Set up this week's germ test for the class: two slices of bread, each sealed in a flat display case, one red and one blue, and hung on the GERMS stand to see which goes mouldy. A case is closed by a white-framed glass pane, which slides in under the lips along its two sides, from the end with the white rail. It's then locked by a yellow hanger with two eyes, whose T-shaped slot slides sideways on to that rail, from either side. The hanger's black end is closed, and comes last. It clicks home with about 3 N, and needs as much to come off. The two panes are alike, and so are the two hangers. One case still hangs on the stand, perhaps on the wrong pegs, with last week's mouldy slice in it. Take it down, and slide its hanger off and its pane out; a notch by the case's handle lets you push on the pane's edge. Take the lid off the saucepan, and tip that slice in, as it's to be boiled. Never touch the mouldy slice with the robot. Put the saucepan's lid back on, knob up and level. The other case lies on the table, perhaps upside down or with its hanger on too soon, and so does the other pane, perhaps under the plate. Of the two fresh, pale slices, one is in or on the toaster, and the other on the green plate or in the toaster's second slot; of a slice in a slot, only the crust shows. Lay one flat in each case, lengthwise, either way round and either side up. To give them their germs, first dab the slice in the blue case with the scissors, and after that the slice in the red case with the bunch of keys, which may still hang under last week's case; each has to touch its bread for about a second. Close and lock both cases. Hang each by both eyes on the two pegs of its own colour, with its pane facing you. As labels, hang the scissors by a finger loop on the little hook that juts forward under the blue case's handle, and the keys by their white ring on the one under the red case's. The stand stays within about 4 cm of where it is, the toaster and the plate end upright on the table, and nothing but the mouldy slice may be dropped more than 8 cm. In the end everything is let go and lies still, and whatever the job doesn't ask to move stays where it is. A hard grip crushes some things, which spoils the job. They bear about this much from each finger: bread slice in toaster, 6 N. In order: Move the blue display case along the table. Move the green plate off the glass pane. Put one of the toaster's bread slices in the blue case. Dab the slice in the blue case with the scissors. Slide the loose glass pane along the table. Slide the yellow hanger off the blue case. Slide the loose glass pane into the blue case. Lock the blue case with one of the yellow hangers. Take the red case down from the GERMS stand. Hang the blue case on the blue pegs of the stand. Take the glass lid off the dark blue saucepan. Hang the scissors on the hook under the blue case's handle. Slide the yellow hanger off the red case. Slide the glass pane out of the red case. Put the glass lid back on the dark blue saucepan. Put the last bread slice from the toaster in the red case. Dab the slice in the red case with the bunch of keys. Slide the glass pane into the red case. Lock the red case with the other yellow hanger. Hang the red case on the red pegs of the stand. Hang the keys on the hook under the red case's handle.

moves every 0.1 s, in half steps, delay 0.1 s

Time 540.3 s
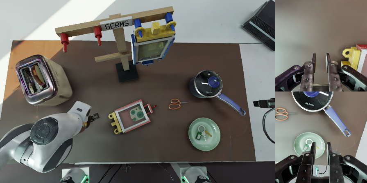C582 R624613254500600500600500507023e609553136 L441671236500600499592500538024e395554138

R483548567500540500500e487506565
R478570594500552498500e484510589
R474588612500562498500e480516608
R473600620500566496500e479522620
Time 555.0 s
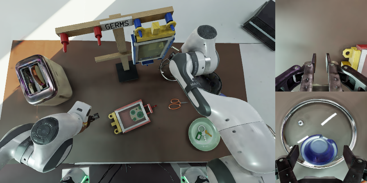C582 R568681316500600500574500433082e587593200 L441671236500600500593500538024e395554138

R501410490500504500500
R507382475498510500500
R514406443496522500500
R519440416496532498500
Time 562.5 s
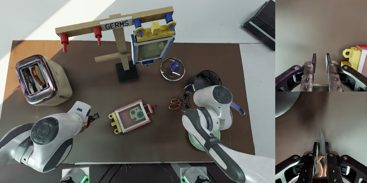C582 R582691260500600500507500400013e595560163 L441671236500600500593500538024e395554138

R500498496500500500491
R500498496500500500491
R500498496500500500491
R500498496
R500498496
R500498496
hold
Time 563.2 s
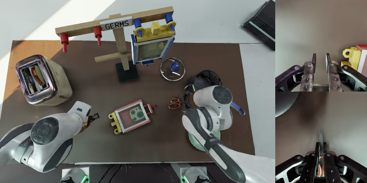C582 R582691260500600500507500400009e595559163 L441671236500600500593500538024e395554138

R500470498
R500442500
R500400502
R501368506
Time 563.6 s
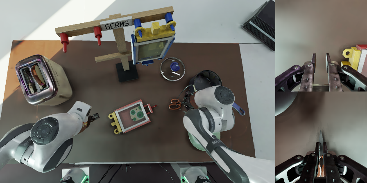C582 R581687259499600499507499400009e596558160 L441671236500600500593500538024e395554138

R505366509
R509378509
R511424509503504494491
R513466511501504492491
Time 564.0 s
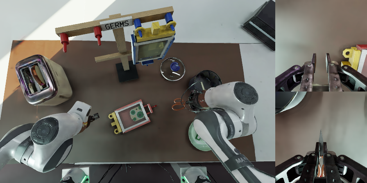C582 R580668258496600499509500400009e601555151 L441671236500600500593500538024e395554138

R513496513501504492491
R512508515501504490491
R512508517501504490491
R512508517501504490491
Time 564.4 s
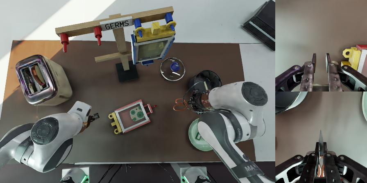C582 R580664258496600500509500400009e602554149 L441671236500600500593500538024e395554138

R508508517501504494491
R502508516
R500506514
R501504512
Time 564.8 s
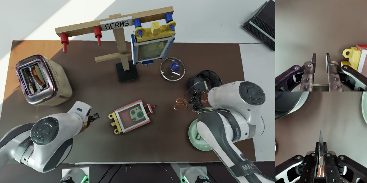C582 R582665258499600500507500400009e601555150 L441671236500600500593500538024e395554138

R499500508
R500498504
hold
hold
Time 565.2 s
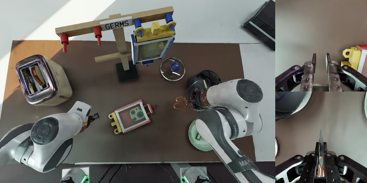C582 R582666260500600500507500400009e601555151 L441671236500600500593500538024e395554138

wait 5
R498500498500498498491e500500498
R500502500500490496491e498500500
R502504502501482490491e496502504
R505506507502470484491e491502507
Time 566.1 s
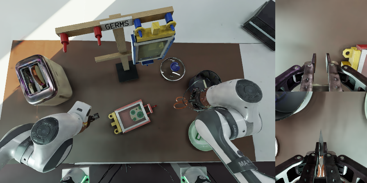C582 R582666260501600500509500400009e601555151 L441671236500600500593500538024e395554138

R505510513502456478491e489504513
R504514521501442472491e484506518
R501518528499432468491e479508526
R498518536498424462491e472510531
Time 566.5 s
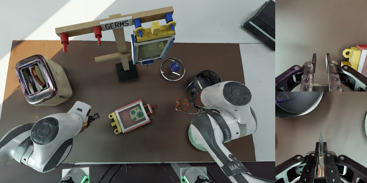C582 R584666261514599504529500404009e599555152 L441671236500600500593500538024e395554138

R495516546497416457491e470512535
R488514555495408453491e466514538
R479510562493402449491e463516540
R470506569490398445491e461518540
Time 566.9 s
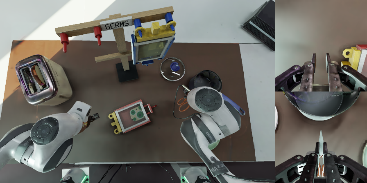C582 R583666267533593515566488425009e596556154 L441671236500600500593500538024e395554138

R460500572488394440491e459520540
R445498577487392436491e457520540
R433496577485392432491e455522539
R419494576484392428491e454524537
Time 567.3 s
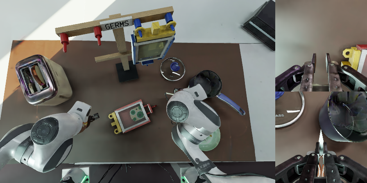C582 R577665277548580535587461470009e591558158 L441671236500600500593500538024e395554138

R406494572484394424491e454524537
R392494569484396422491e454526535
R380496563487400420491e454526533
R373498557487404418491e454526531
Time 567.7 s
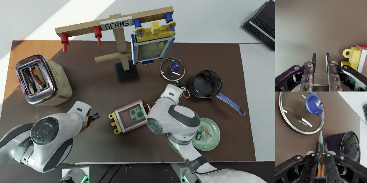C582 R563662286549562560568429518009e585561161 L441671236500600500593500538024e395554138

R368500548489408418491e455528529
R365502538493414421491e457526527
R364506529494418423491e459526524
R367508520498424425491e461526522
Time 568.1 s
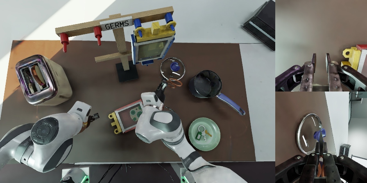C582 R542660292537546581518411542009e579563164 L441671236500600500593500538024e395554138

R372512512500432430491e463526522
R381514507501440434491e466524520
R393516502503446440491e470524519
R407516502504454448491e474522517
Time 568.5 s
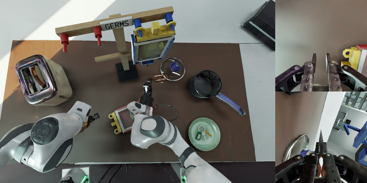C582 R522660292518534592471412538009e574566165 L441671236500600500593500538024e395554138

R423516502503464456491e478518516
R441514502502472466491e482516514
R461512506501482476491e487514513
R479510508500490484491e491510511
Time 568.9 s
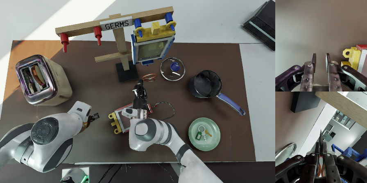C582 R510661290506529595448419528009e571568166 L441671236500600500593500538024e395554138

R491510511499494488491
R497510512499498492491
R499510512499498494491
R499510512499498494491
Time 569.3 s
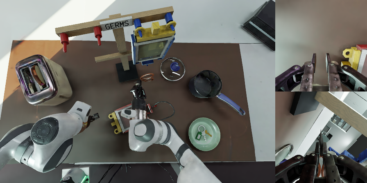C582 R508661290504529596445421526009e571568166 L441671236500600500593500538024e395554138

R499510512499500494491
R499510512
R501508510
R503506506
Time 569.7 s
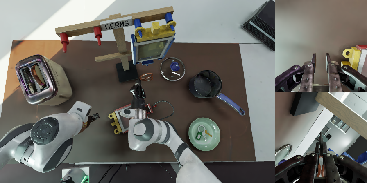C582 R508662291504528596443422526009e570569166 L441671236500600500593500538024e395554138

R506502503
hold
hold
R500498496
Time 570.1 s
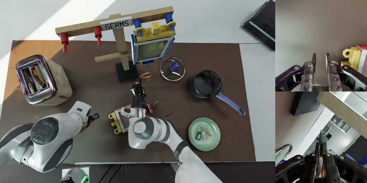C582 R508663292505528596442423526009e570569167 L441671236500600500593500538024e395554138

R500498496
R502498496
R502498496
R504498496
R504498496
R504498496
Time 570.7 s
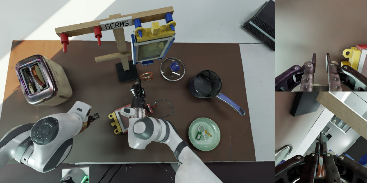C582 R508663292505529596442422526009e570569167 L441671236500600500593500538024e395554138

R502498498
R502498498
R502496498
R501498508
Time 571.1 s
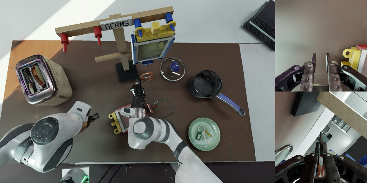C582 R508663292505529596443423527009e570569168 L441671236500600500593500538024e395554138

R500500520
R499502530
R494506538
R492512539
R487520541
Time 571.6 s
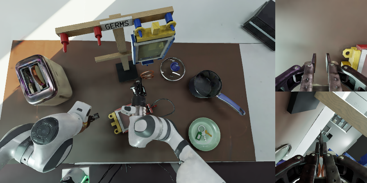C582 R509661295505529596443422527009e570570169 L441671236500600500593500538024e395554138

R486526541
R484526540
R484526538
R484524536
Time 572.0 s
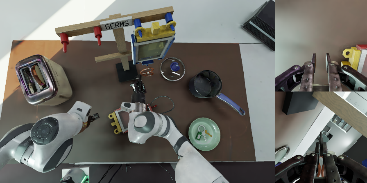C582 R509662298505529595443422527009e569571171 L441671236500600500593500538024e395554138

R484522536
R486522535
R486522535
R486522535
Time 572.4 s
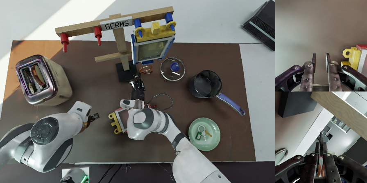C582 R507663302505529595443422527009e568574173 L441671236500600500593500538024e395554138

R486522535
R486522535
R488524535
R488522533
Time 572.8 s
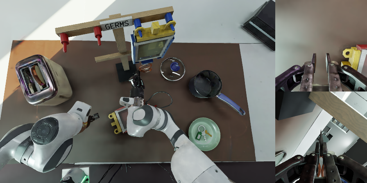C582 R507664305505529595443422527009e567575175 L441671236500600500593500538024e395554138

R489520529
R489524523
R492526517
R493530513
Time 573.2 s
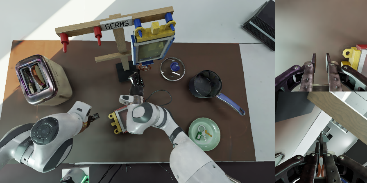C582 R506665307505529596443422527009e567577177 L441671236500600500593500538024e395554138

R493530511
R493526511
R493520513
R493516513
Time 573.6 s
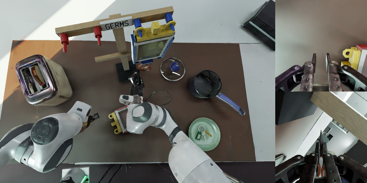C582 R506666307505530595443423527009e566578177 L441671236500600500593500538024e395554138

R493516513
R493514511
R495512508
R496506504
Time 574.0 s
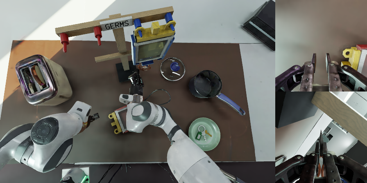C582 R506668309506530595442423527009e565579178 L441671236500600500593500538024e395554138

R496500500
R496496498
R496496496
R498496496
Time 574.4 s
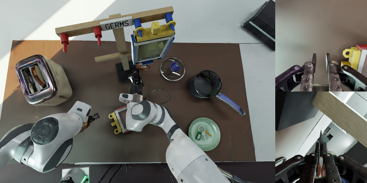C582 R505669309506530595443423527009e565580179 L441671236500600500593500538024e395554138

R500496496
R502498498
R502498498
R502498498
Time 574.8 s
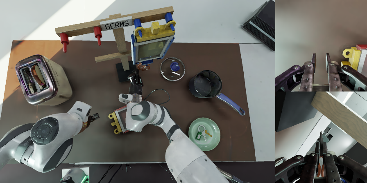C582 R505669309505529595443422527009e564580178 L441671236500600500593500538024e395554138

hold
R502498496
R502498496500498500527
R502498496500500500527
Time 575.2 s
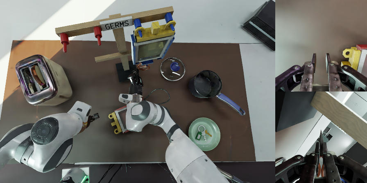C582 R505669309505529596443422526009e564580178 L441671236500600500593500538024e395554138

R504500496500500500527
R504500496498500500514
R504500496
R502498496
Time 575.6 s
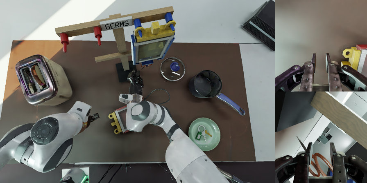C582 R505669309505529596443422526036e564580178 L441671236500600500593500538024e395554138

R502498496
R502498498
R502498498
hold
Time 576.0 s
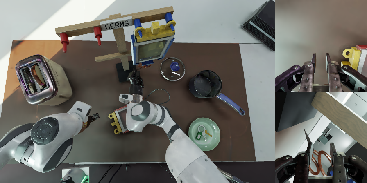C582 R505669309505529596443422526036e564580178 L441671236500600500593500538024e395554138

hold
hold
R502494480
R500488462
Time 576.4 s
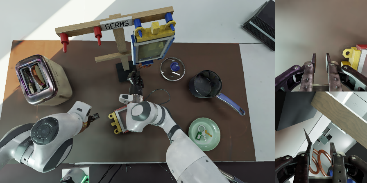C582 R505668309504529596443422526036e565579178 L441671236500600500593500538024e395554138

R499480439
R494474423
R494456405
R498440393
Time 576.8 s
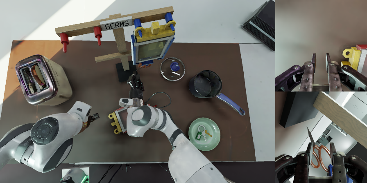C582 R504667302503531595442423526036e567575174 L441671236500600500593500538024e395554138

R506418392499512506500
R513400399497518510500
R521386422491528513500
R526380443486534517500
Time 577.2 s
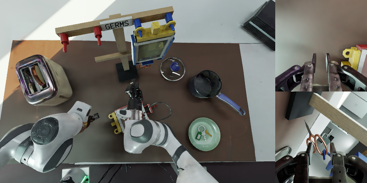C582 R503656288505532595447421530036e572567164 L441671236500600500593500538024e395554138

R529382459482536520500
R526386467480536520500
R521404474482532518500
R512418479484528514500
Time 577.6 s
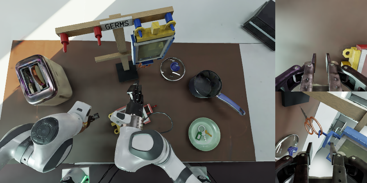C582 R508637281516542589464418545036e580560155 L441671236500600500593500538024e395554138

R505454489489520507500
R498482496494512501500
R496502500494508497500
R496508500494506497500
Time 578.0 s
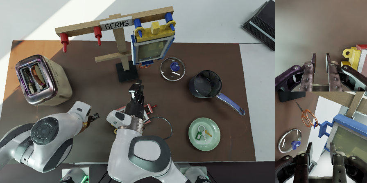C582 R509628279520546586473418551036e583558152 L441671236500600500593500538024e395554138

R494508501494506497500
R494506501496504496500
R492504503
R489504505
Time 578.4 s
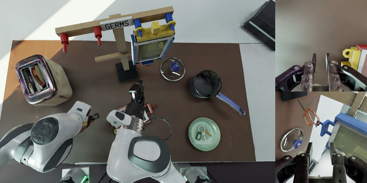C582 R510628278522548585473419552036e583558152 L441671236500600500593500538024e395554138

R491506507
R493504507
R497502506
hold
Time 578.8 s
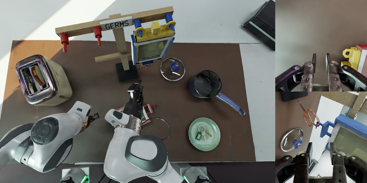C582 R508629279523548585472420553036e581559153 L441671236500600500593500538024e395554138

hold
hold
R502498498
R502498498
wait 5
R504502496498502502500e502498498
R513512495495506506500e504498498
R523528492489514513500e504500500
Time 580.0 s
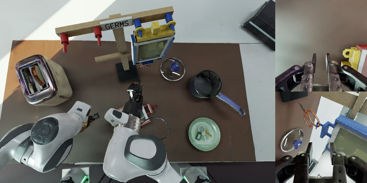C582 R508630279523548584473420553036e581559153 L441671236500600500593500538024e395554138

R535544490484520520500e504500504
R546562487479528526500e505500507
R552578482474536531500e505502511
R555590476472544539500e505502513
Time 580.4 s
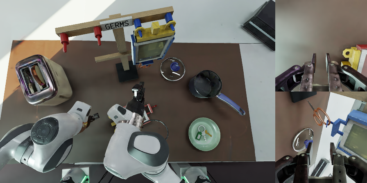C582 R513636277527558576486424563036e581559154 L441671236500600500593500538024e395554138

R554598468469552543500e504504517
R550604461467556547500e504504519
R543604456467560547500e504506521
R535602452467564549500e504506521
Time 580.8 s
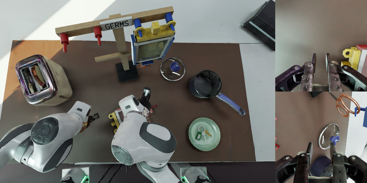C582 R521649272530577556519438576036e582559155 L441671236500600500593500538024e395554138

R528596451469568547500e504506523
R520588450469568547500e506506521
R511578451469568545500e506506521
R505570454471568543500e506506521
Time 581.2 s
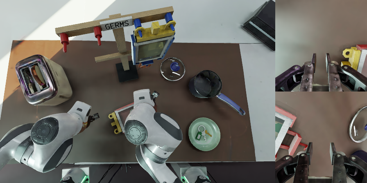C582 R526663263523593530557462573036e583560158 L441671236500600500593500538024e395554138

R498560460474564539500e506506519
R496550465476560534500e506506519
R493542471479554530500e506506517
R492534479481548524500e504504515
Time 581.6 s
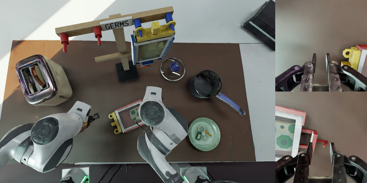C582 R526670256510599509582487556036e584560160 L441671236500600500593500538024e395554138

R494528485486540519500e503504512
R495522491491530511500e503504510
R498518496495520506500e501502508
R500514500498514504500
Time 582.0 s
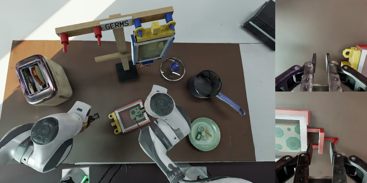C582 R525673254501600500590499543036e585561161 L441671236500600500593500538024e395554138

R500512500500510502500
R502510502500508502500
R502510502500508500500
R502510502500506500500
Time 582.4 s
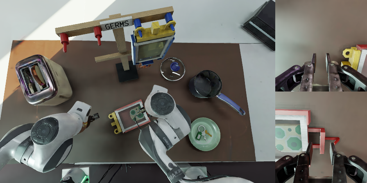C582 R524673253501600499591500540036e585561161 L441671236500600500593500538024e395554138

R502508502
R500506504
R500502504
hold
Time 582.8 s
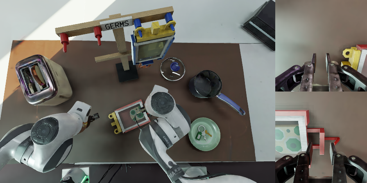C582 R525674253501600499592500538036e585561162 L441671236500600500593500538024e395554138

hold
hold
hold
R504518500502500500491
R504536500502500500491
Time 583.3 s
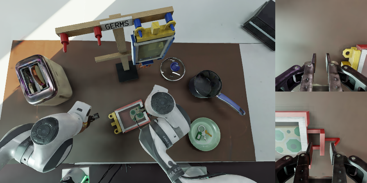C582 R524675254500600499592500538035e585561162 L441671236500600500593500538024e395554138

R506536501500500500492
R506538501
R504534502
R502530502
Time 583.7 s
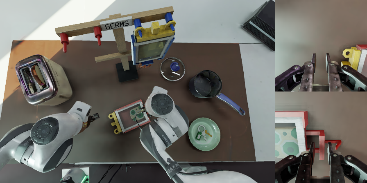C582 R525680253500600499592500538026e584562164 L441671236500600500593500538024e395554138

R502530502
R502520502
R502518502
R502516502
